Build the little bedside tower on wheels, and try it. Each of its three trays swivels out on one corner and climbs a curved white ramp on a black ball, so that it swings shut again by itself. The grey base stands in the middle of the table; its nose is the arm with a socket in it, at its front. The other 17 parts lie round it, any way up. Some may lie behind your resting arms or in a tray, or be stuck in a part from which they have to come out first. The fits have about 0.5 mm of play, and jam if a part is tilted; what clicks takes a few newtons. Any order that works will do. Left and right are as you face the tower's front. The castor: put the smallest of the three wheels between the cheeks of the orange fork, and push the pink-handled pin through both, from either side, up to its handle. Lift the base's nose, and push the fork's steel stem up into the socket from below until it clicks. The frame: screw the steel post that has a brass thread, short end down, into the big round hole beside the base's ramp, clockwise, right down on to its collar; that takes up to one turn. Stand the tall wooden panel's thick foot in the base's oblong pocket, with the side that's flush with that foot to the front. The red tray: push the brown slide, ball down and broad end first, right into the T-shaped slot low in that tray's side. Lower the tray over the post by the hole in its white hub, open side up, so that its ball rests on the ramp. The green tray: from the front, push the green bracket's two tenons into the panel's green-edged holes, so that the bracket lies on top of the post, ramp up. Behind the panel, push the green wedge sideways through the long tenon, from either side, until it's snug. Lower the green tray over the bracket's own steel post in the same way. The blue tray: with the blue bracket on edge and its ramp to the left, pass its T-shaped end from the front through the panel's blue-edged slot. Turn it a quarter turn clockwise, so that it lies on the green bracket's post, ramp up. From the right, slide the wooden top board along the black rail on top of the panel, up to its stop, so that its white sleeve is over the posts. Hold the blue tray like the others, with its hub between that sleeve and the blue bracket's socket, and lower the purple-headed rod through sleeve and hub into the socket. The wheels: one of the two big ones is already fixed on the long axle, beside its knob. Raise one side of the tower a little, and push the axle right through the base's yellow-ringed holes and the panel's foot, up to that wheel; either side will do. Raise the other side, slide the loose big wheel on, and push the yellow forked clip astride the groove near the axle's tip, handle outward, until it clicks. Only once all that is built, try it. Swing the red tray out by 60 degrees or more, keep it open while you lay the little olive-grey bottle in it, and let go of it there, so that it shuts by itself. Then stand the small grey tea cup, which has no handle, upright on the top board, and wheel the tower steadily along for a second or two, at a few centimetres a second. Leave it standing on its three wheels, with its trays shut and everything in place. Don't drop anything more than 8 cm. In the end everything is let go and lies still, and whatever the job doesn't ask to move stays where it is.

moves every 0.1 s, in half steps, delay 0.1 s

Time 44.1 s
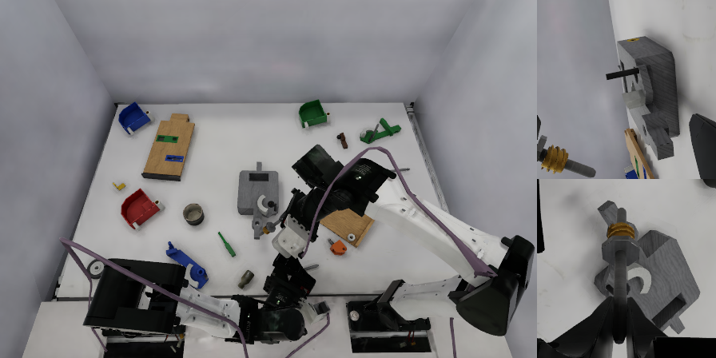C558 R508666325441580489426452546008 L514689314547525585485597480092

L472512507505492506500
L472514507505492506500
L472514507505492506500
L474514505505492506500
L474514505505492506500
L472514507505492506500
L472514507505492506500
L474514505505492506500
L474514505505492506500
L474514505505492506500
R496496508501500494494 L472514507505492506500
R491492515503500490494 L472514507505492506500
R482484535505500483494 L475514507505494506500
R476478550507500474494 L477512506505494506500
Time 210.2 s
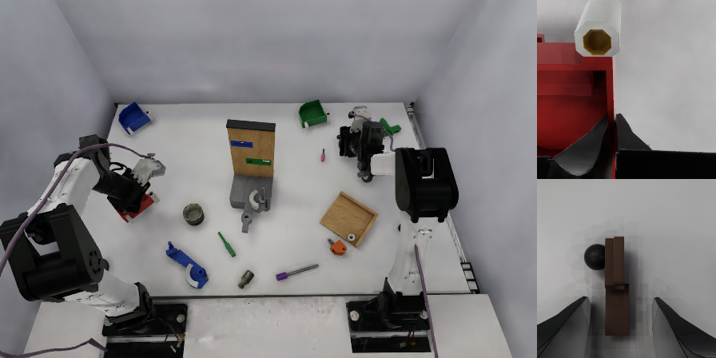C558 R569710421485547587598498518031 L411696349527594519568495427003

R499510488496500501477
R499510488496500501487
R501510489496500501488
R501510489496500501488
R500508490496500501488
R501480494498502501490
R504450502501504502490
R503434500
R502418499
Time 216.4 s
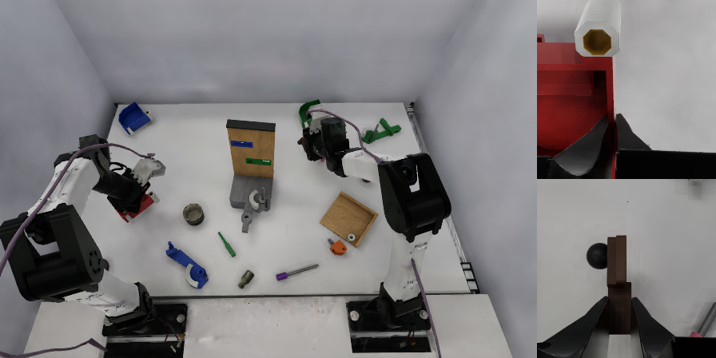C558 R533701408467554577592501539013 L411696349527594519568496427003

R503552500497506500490
R503558500496506498490
R503560500496506498490
R504560499496506498490
R503558498496504498490
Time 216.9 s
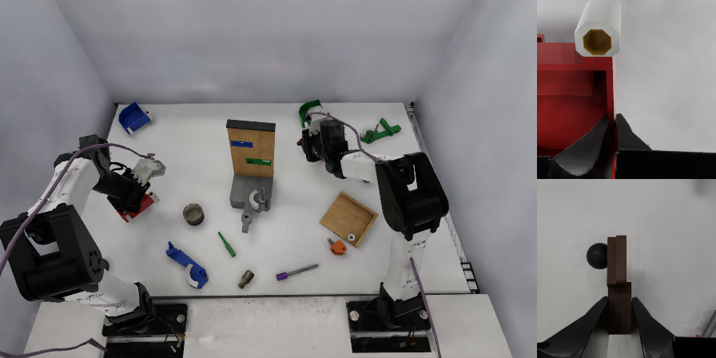C558 R533703409467554578592501538013 L411696349527594519568496427003

R504550499496504498490
R504546499496504498490
R503542498496504498490
R503542498
R503542498496504498490
R503542498496504498490
R503542498496504498490
R503542498496504498490
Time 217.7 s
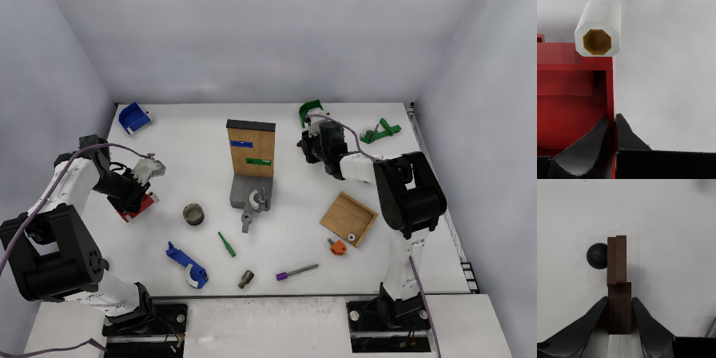C558 R533704409467553578592501538013 L411696349527594519568496427003

R503540495496504498490
R502526496
R500506500
hold
hold
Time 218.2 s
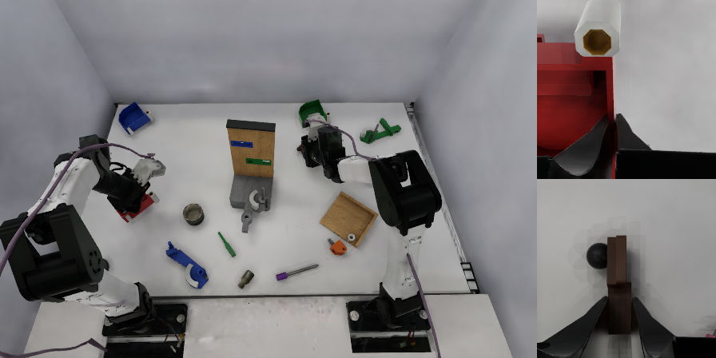C558 R533709408469555577593500537013 L411696349527594519568496427003

R500500500500502500518
R500502500500502500518
R500502500500502500516
hold
hold
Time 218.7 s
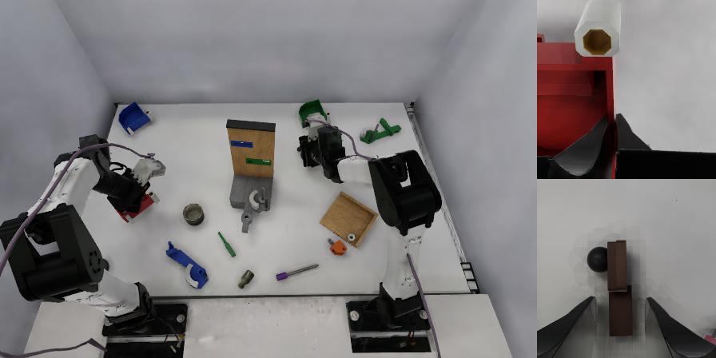C558 R533709409469555578593500537030 L411696349527594519568496427003

R500504497
R500504497
R500504497
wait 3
R512496483497496500500
R522490467496494498500
R525480455496494498500
R524466450497494500500
R522462457
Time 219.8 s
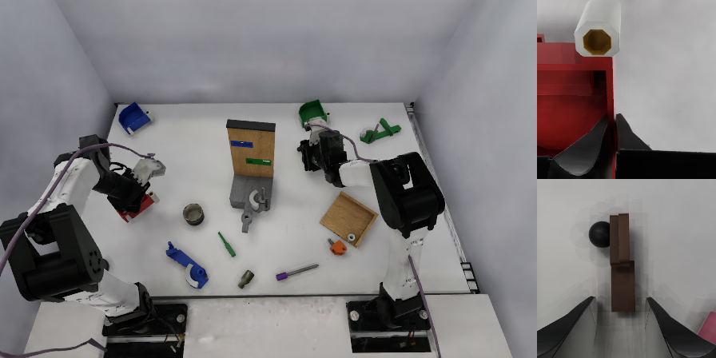C558 R535710404469556577593501537030 L411696349527594519568496427003

R519460472
R511460479508498501514
R508462481512498503514
R505464481515500503511
R501454492522500505500
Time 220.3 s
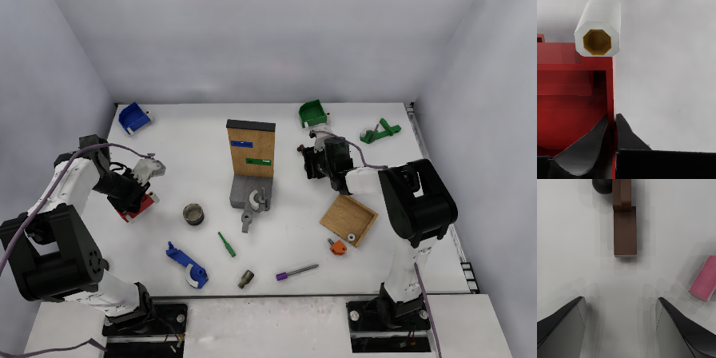C558 R537710396469557576593501537043 L411696349527594519568496427003

R498448504522502505500
R497448510519502505500
R494448515517500505500
R495454519512500503500
R495460522510500503500
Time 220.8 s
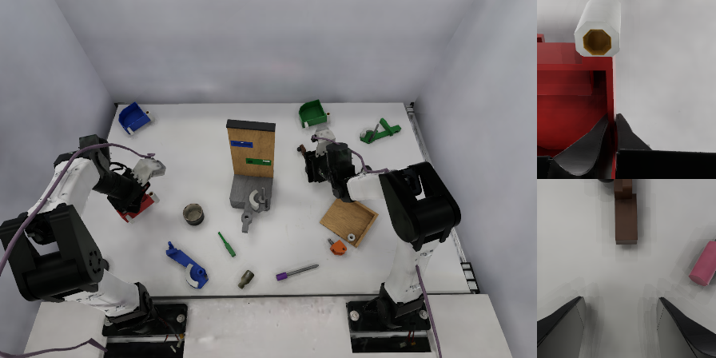C558 R538709395469554579593500536044 L411696349527594519568496427003

R495464522510500503500
R495462522510500503500
R495462522510500503500
R495462522510500503500
R495462522510500503500
R493462521510500503500
R495466519508500501500
R497474512506500501500
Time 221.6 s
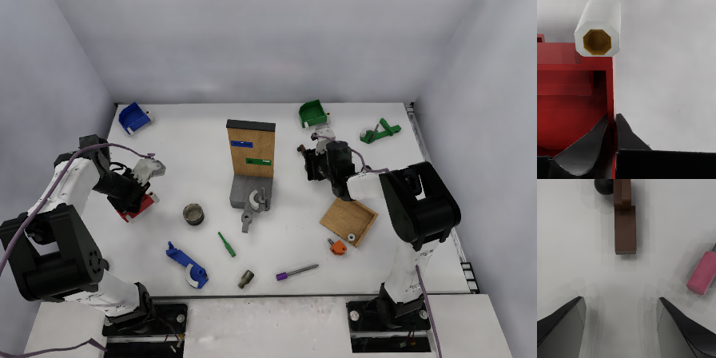C558 R537708396469552580593500536044 L411696349527594519568496427003

R498478507
R498480507
R498480507
R498480507
R499482506
R499482506
R498484504
R498484504
R500484503
R500484503
R500484503
R500484503
R500484503
R500484503
R500486503
R500488500
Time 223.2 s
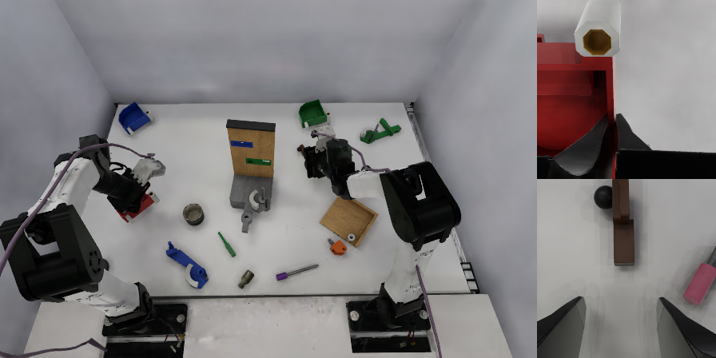C558 R537706398469551581593500536044 L411696349527594519568496427003

R500494500
hold
hold
hold
R501508517502498499500
R500514536504494499500
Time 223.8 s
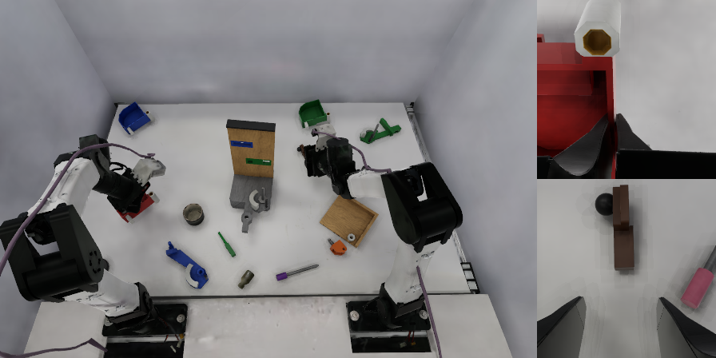C558 R537705398469550581593500536044 L411696349527594519568496427003

R498524545503494500500
R495546542500492500500
R495558532496494498500
R495552529
R486536524500494500500
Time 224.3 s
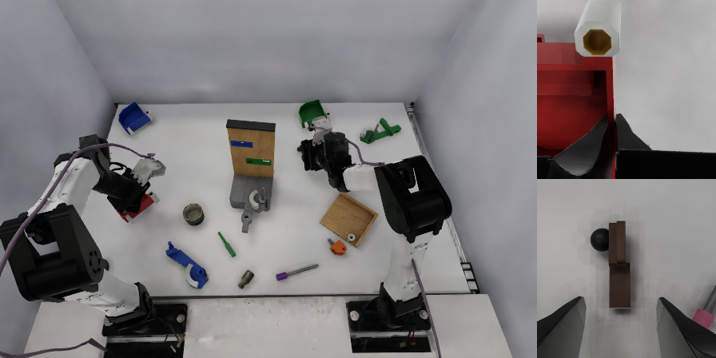C558 R535706405468548581593499537044 L411696349527594519568496427003

R480528516503492500500
R482528506500492500500
R490528503500494500500
R496530498497496500478
R499532493494500499478
